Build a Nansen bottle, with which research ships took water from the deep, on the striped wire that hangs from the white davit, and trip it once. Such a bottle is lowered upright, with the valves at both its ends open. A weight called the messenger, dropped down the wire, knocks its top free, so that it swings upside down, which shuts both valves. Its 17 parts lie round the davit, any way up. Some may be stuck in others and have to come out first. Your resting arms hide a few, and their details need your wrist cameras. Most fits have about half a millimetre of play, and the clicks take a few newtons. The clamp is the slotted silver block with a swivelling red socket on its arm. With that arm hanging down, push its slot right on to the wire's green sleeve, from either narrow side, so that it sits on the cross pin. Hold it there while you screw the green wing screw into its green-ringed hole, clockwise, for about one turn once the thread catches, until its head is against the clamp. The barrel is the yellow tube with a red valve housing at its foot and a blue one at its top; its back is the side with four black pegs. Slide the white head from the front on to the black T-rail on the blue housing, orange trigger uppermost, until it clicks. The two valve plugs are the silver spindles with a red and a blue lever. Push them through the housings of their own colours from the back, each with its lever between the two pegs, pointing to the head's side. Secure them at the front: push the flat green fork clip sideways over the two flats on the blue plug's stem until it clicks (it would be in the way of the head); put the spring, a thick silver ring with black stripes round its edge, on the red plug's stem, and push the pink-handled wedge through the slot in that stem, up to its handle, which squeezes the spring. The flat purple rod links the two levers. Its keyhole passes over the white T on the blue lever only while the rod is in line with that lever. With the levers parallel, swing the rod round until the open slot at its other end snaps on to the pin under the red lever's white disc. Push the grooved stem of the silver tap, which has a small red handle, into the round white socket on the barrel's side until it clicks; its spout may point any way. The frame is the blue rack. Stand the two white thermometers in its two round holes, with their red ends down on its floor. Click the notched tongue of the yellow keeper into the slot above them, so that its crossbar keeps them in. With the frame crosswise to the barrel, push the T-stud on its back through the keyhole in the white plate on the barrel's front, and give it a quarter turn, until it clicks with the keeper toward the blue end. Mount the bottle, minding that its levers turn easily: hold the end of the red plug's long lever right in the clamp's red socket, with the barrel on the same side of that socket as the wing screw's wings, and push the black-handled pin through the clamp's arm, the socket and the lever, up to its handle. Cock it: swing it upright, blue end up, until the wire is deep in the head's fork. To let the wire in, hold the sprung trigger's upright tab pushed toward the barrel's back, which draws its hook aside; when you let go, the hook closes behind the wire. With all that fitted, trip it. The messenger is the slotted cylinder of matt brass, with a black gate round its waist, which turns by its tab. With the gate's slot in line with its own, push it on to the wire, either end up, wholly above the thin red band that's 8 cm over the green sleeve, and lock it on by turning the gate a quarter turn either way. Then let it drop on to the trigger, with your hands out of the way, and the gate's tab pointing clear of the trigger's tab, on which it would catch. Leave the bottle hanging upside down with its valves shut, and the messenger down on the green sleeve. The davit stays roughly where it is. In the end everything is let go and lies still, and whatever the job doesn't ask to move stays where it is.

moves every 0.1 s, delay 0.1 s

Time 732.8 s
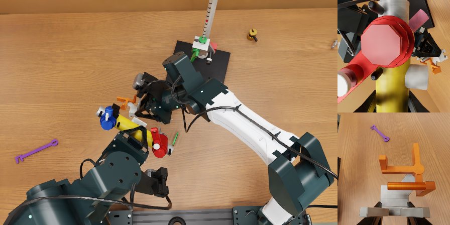C571 R479684316417555493516535592025 L487643291533557576446577466028

R507462509491502515490 L495521502
R509458510491502516490 L496530508500498501490
R511456509490501517490 L500534514501497500490
R511463508491500515490 L499531512501498500490
R510473511490499514490 L498531512502496500490
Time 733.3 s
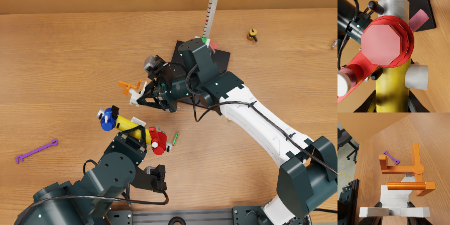C571 R483670322407536493511546588025 L485654295531553579450580466028

R508483514488499513490 L499529513503494498490
R505497511487499509490 L501528510502495498490
R501513506484499505490 L501525507501495499490
R490521499487499501490 L499518501499497500490
R486526495488500499490 L497512498498499501490
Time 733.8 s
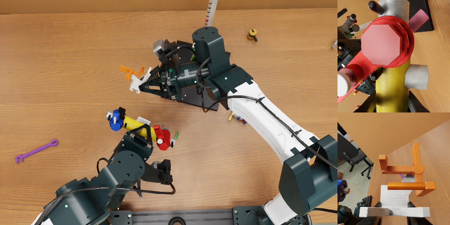C571 R483661326403521490503552585025 L487665298529551581453581466028

R487526494490500497490 L497507497
R489523492491500496490 L498504498
R492519495494501497490 L498502499
R494516497496501497490
R495515497496501497490
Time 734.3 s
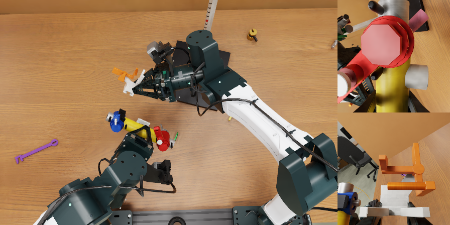C571 R479661323403519488500556583025 L487667298528552581452580465028

R495513496497501498490 L499499499500500499490
R496511496497502498490
R495510496498502498490 L499499500
R495510496498501498490 L499498501501499500490
R496509497 L500498501
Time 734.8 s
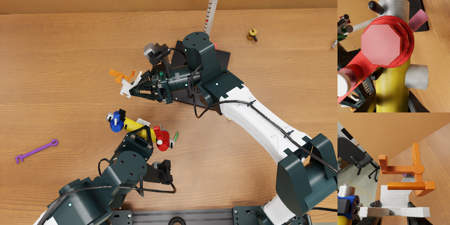C571 R478661322403519487500557582025 L487667298528552581452580465028

R498509498 L499498501
R499509499 L498497501
R499509499 L499497501
R499509499 L499497501
R499509499 L498497501
R499509499 L498497501
R500509499 L499497501
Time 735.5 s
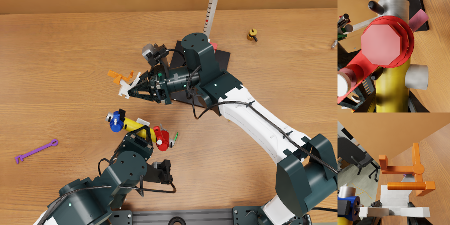C571 R477661321403519487501557582025 L487667298528552581452580465028

R500507500 L499497501
R500503500 L499497501
R500502500 L499497501
R500503500 L498497501
R500502500 L498497501
R500502500 L499497501
R500502500 L499497501
R500502500 L499497501
R500502499 L499497501
R500502500 L498497501
R500502500 L498497501
R500502499 L499497501
R500502500 L499497501
R500502500 L499497501
L498497501
L498497501
L499497501
R500501497 L499497501
R500500494499500500490 L499497501
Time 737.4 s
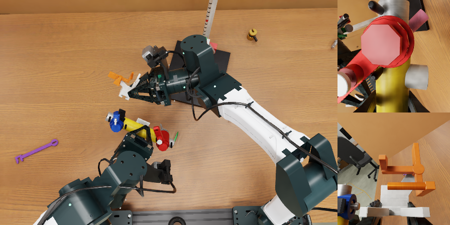C571 R477663321403520488502558582025 L487667298528552581452580465028

R500498489498500501490 L498497501
R501493485 L498497501
R501492488498499501490 L499497501
R501491489 L499497501
R501493491 L499497501
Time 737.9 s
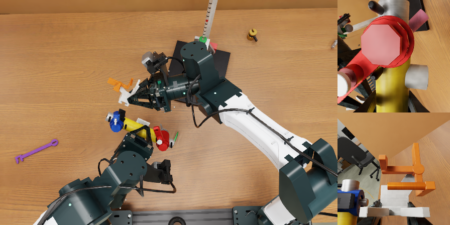C571 R477662317403519487501559581025 L487667298528552581452580465028

R501493490 L498497501
R501492490499500501490 L498497501
R501492491 L499497501
R501493493 L499497501
R500493495 L499497501
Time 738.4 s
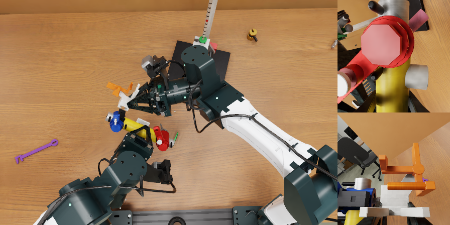C571 R477661313403518486500560580025 L487667298528552581452580465028

R500495497 L498497501
R500497498 L498497501
R501497499 L499497501
R501497499 L499497501
R501497499 L499497501
R501497499 L499497501
R501497499 L498497501
R501498499 L498497501
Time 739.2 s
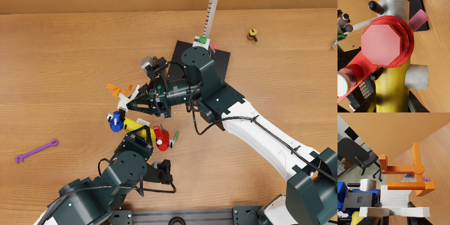C571 R477659312403518486500560580025 L487667298528552581452580465028

L499497501
L499497501
L499497501
L498497501
L499497501
L499497501
L499497501
L498497501
L498497501
L499497501
L499497501
L499497501
L499497501
L498497501
L498497501
L499497501
L499497501
R500500500 L499497501
R500499499 L498497501
L498497501
L499497501
L499497501
L499497501
L498497501
L498497501
L499497501
L499497501
L499497501
L499497501
L498497501
L498497501
L499497501
L499497501
L499497501
L499497501
L498497501
L498497501
L499497501
L499497501
L499497501
L498497501
L498497501
L499497501
L499497501
R499500499 L499497501
R499499498 L499497501
R499499498 L498497501
L498497501
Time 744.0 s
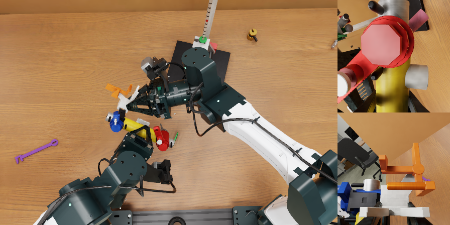C571 R477659311403518486500560580025 L487667298528552581452580465028

L499497501
L499497501
L499497501
L499497501
L498497501
L498497501
L499497501
L499497501
L499497501
L498497501
L498497501
L499497501
L499497501
L499497501
L498497501
L498497501
L499497501
L499497501
L499497501
L499497501
L498497501
L498497501
L499497501
R501499499 L499497501
R501497497 L499497501
R501497497 L498497501
R500497498 L498497501
L499497501
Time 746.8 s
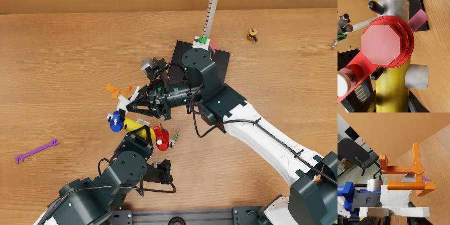C571 R477658311403518486500560580025 L487667298528552581452580465028

L499497501
L499497501
L498497501
L498497501
L499497501
L499497501
L499497501
L498497501
L498497501
L499497501
L499497501
L499497501
L498497501
L498497501
L499497501
L499497501
L499497501
L498497501
L498497501
L499497501
L499497501
L499497501
R500497497 L499497501
R500494494 L498497501
R500492492500500499490 L498497501
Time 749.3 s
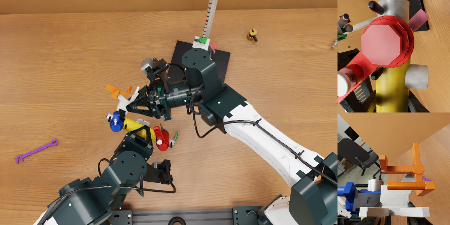C571 R477657310403518487500560580025 L487667298528552581452580465028

R500493491 L499497501
R500495495 L499497501
R499496497 L498497501
R499497497 L498497501
R499497497 L498497501
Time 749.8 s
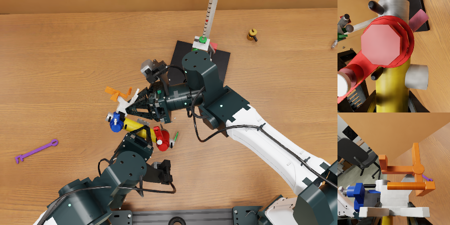C571 R477656308403520488503560580025 L487667298528551581452581465028

R500497497 L498497501
R500497497 L498497501
R500497497 L498497501
R499497497 L498497501
R499497497 L498498501
R500497497 L499498501
R500497497 L499498501
R499497497 L499498501
R499498497 L498498501
R499497497 L498498501
R500498498 L499498501
R500498497 L499499501
R500497497 L499498501
R499497497 L499498501
R499498497 L499498501
R500498498 L498498501
R500498498 L498498501
R499498497 L499498501
R500498497
R500498497 L499498501
R499498497 L498498501
R499496495 L498498501
R500494493 L499498501
R500492491
R500491488
R500492489500497502490 L499498501
R500493490500496502490 L499499501
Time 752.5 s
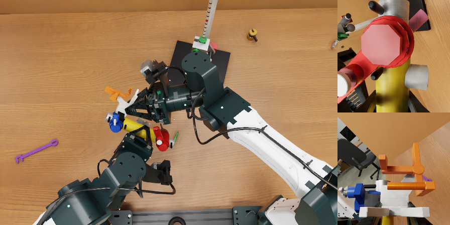C571 R477655308403521490504560580025 L487666298528550582453581466028

R500495492500496501490
R500496492500496501490
R500495492500496502490
R500496492500496502490
R500496492500496502490
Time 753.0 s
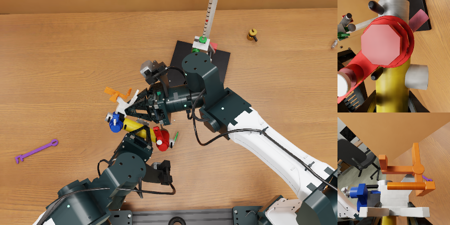C571 R477655307403521490504560580025 L487666298528550582453581466028

R500496492500496502490
R500496492500496502490
R500496492500496502490
R500496492500496502490
R500496492500496502490
R500497493500496501490
R501498495500497501490
R501499496
R501499497
R501500497
R501500497
R500500497
R500500497
R501500497
R501500497
R500500497
R500500497
R501500497
R501499496
R501498495
R501498495
R501499496
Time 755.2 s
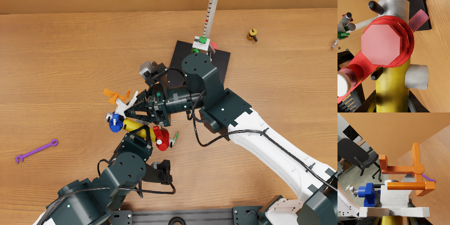C571 R477653306403520488502560580025 L487666298528550582453581466028

R501500497
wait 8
R502499502500500501490
R502496505502501502490
R502497504501501501524
R502497504501501501524
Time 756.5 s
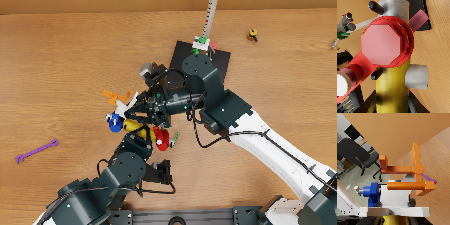C571 R477653305403519487501559581028 L487666298528550582453581466028

R503491505501500501519
R504490511502502501500
R504492513502503500500
R506490515502503500500
R509488517503504501500
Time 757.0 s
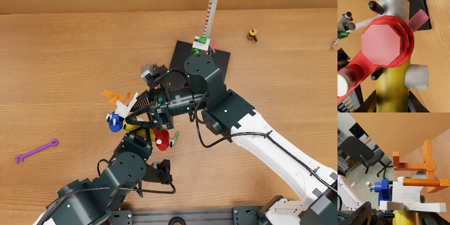C571 R478652303403518483498561579047 L487666298528550582453581466028

R511487519504504501500
R514487521505505500500
R515488524506505500500
R520493530508508499500
R525498535510509498500
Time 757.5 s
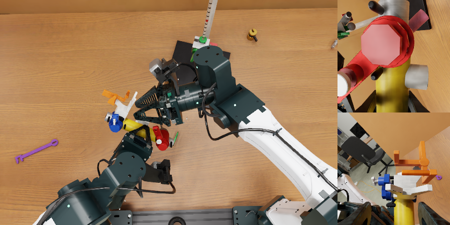C571 R484649306403519484499562578047 L487666298528550582453581466028

R529503539512511496500
R531506541515512495500
R530507539516512495500
R533508537517511494490
R536510535517511492490
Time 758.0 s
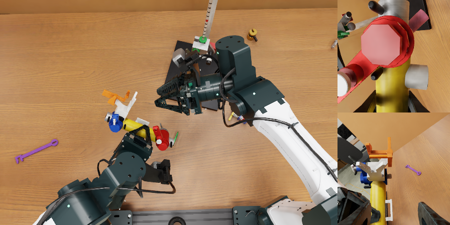C571 R497653315403525494510557581043 L487666298528550582453581466028

R539512536518511491495
R528507531517509493500
R530507529516508492500 L498493501500499498490
R535509526514508491500 L496486503501498496490
R543512529515510489500 L495480505502497493490
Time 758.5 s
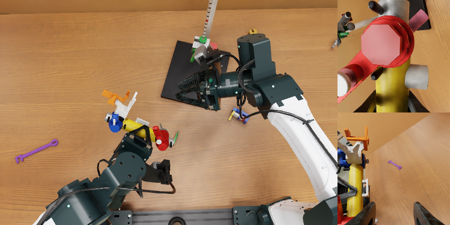C571 R510658320405532504520549585039 L486665298527551582453581465028

R531507526515508491500 L497481504502497493490
R533507522515506491500 L497484503500498493490
R538510519513506489500 L496485503499497491490
R546512520513507488500 L495484503498496490490
R547511517515506488500 L494481503498495487490
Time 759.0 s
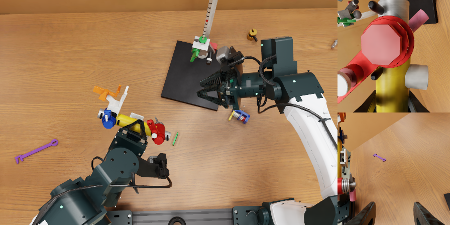C571 R523662323409539513530541586039 L483660300525548584460584464028

R549510514515505487500 L492477503497494485490
R546510511514504487500 L491477503497494484490
R546509508514503487500 L491475503498494482490
R547509504514502487500 L492475502498494481490
R544508504513502487500 L494477501498495482490
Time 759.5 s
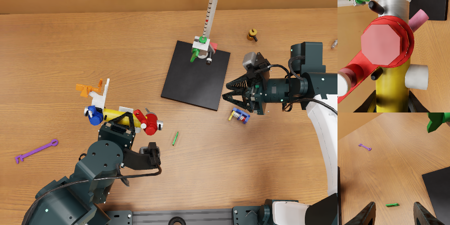C571 R540665321413546521538532587039 L477652303523546586479588458028

R543507500513500487500 L496479502497494481490
R545507495512500487500 L498482504496493481490
R538506497511499488500 L501486504496495483490
R530511494509497488500 L502485505498494482490
R524516490506495488500 L501484505500493481490
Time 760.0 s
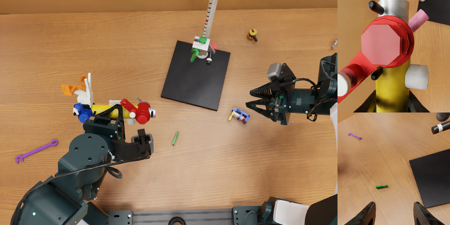C571 R552666317417550526541522589039 L474646305521544587500589455028

R522518489503495489500 L500482505501493481490
R515521490503492487500 L501481504500492478490
R509523490503489485500 L502482503499492477490
R507521493502491486500 L504486502499494481490
R505520494500491487500 L503488502500495483490
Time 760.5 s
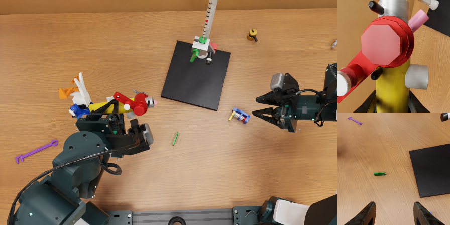C571 R555669313421556522535512593039 L474642306521541589523586455028

R502519496499492488500 L503489502500496486490
R501520497498493489500 L503489502501497487490
R502520498498494489500 L503489502501497488490
R502520498498494489500 L503489502501497489490
R502519499498494489500 L502489502501497489490
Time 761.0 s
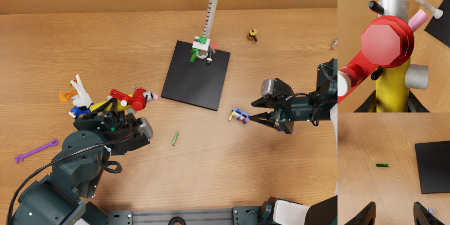C571 R553672311424562516527509596039 L474641306521539589536582455028

R504517499498495490500 L502489502501498491490
R506515500498497492500 L502489501502499493490
R507514501498498493500 L502490501502499495490
R507513502498499494500 L502492501502500496490
R506512502498499495500 L502491501502500496490
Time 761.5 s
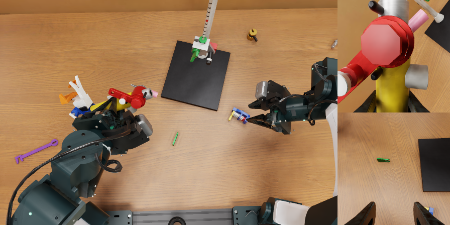C571 R552674311426565514525507597039 L474640306521539590541580456028

R506512501498499495500 L502492501502500496490
R506511501498499495500 L502492501502500497490
R506511501498499495500 L502492501502500497490
R506511502498499495500 L502492501502501497490
R506511502498499495500 L502492501502500497490
R506511502498499495500 L502492501502501497490
R506511502498499495500 L502492501502501497490
R506511502498499495500 L502492500502501497490
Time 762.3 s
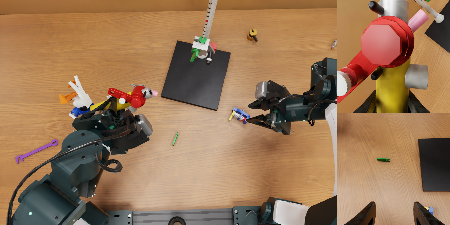C571 R552674311426566514525507597039 L474640306521539590541580456028

R506510501498499496500 L502492500502501497490
R504508501498499497500 L502492501502501497490
R503506501 L502492501502501497490
R502504501 L502492500502501497490
R501504501 L502492501502501497490
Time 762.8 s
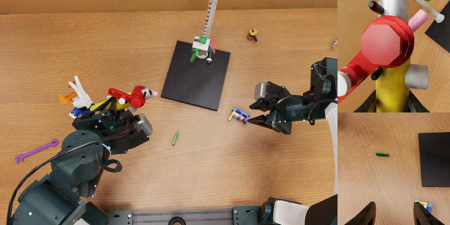C571 R554676311428568513524506597039 L474640306521539590541580456028

R501504502 L502492501502501497490
R501503502 L503492500502501497490
R501503501 L502492501502501497490
R501503501 L502492501502501497490
R501503501 L502492500502501497490
R501503501 L503492500502501497490
R501503501 L502492501502501497490
R501503501 L502492501502501497490
R493514498498495494500 L503486504502497490490
R486526495498489489500 L503480507502493482490
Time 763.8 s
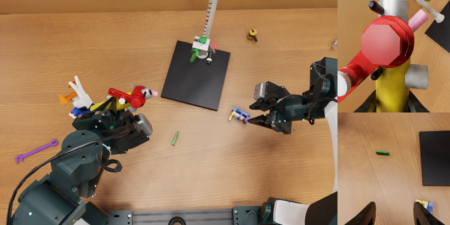C571 R553677311429570512522506597039 L474640307521538590542579456028

R483532492498486485500 L503477508502491476490
R486533490498486483500 L502477507501490474490
R488530491501486481500 L501479505500490473490
R489528491502486481500 L501479506500490472490
R491527492503486480500 L501479506500490471490
